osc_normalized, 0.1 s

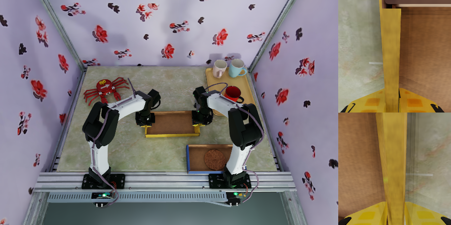R 295 -169 32, -6 12 -99, 1 -99 -13, 17. L 292 115 28, -2 4 -100, 3 -100 -4, 8. Camera -174 2 949, 51 -1 -86, -1 -100 1

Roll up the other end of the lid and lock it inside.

[0.000, -0.014, -0.004, -0.032, -0.005, -0.001, 0.85, 0.000, 0.000, 0.000, 0.000, 0.000, 0.000, 1.00]
